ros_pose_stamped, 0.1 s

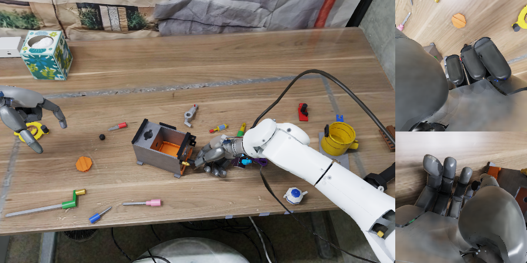R 463 -33 23, 0 93 -37, 64 -29 -72, 22, tips -74 147 233, -74 178 230, -92 134 186, -105 129 162, -107 127 139. L 459 323 208, -45 -13 -88, 89 -18 -42, 91, tips -84 109 216, -86 220 218, -36 153 135, -15 153 131, 1 157 123. Camera 23 -17 876, 55 -3 -84, -5 -100 0
right_pose: {position: {x: 0.4635, y: -0.0333, z: 0.0229}, orientation: {x: -0.779, y: -0.280, z: -0.189, w: 0.528}}
right_gripper: {position: 0.0216}
right_thumb: {thumb_x: -0.0737, thumb_y: 0.1470, thumb_z: 0.2334}
right_index: {index_x: -0.0745, index_y: 0.1783, index_z: 0.2302}
right_middle: {middle_x: -0.0918, middle_y: 0.1340, middle_z: 0.1858}
right_ring: {ring_x: -0.1051, ring_y: 0.1293, ring_z: 0.1624}
right_little: {little_x: -0.1073, little_y: 0.1273, little_z: 0.1389}
left_pose: {position: {x: 0.4586, y: 0.3227, z: 0.2079}, orientation: {x: -0.737, y: -0.631, z: 0.220, w: 0.099}}
left_gripper: {position: 0.0908}
left_thumb: {thumb_x: -0.0842, thumb_y: 0.1087, thumb_z: 0.2164}
left_index: {index_x: -0.0864, index_y: 0.2201, index_z: 0.2178}
left_middle: {middle_x: -0.0356, middle_y: 0.1531, middle_z: 0.1350}
left_ring: {ring_x: -0.0151, ring_y: 0.1535, ring_z: 0.1307}
left_little: {little_x: 0.0012, little_y: 0.1573, little_z: 0.1231}

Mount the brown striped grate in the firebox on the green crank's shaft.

right_pose: {position: {x: 0.4650, y: -0.0414, z: 0.0283}, orientation: {x: -0.779, y: -0.280, z: -0.189, w: 0.529}}
right_gripper: {position: 0.0248}
right_thumb: {thumb_x: -0.0739, thumb_y: 0.1477, thumb_z: 0.2331}
right_index: {index_x: -0.0746, index_y: 0.1778, index_z: 0.2300}
left_pose: {position: {x: 0.4585, y: 0.3226, z: 0.2078}, orientation: {x: -0.737, y: -0.631, z: 0.220, w: 0.100}}
left_gripper: {position: 0.0934}
left_thumb: {thumb_x: -0.0842, thumb_y: 0.1089, thumb_z: 0.2165}
left_index: {index_x: -0.0863, index_y: 0.2199, index_z: 0.2178}
